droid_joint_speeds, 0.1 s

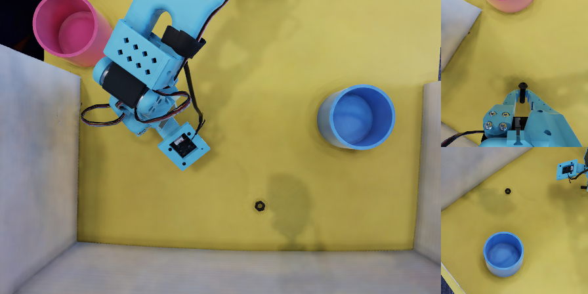R joints 32 23 -6 65 -14, 213 -136 38, 6 -6 -100, -67 74 -8, 7. Camera 233 -41 446, 4 -1 -100, -5 100 -1

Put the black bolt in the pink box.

[0.31, -0.31, 0.22, 0.03, 0.69, 1.00]
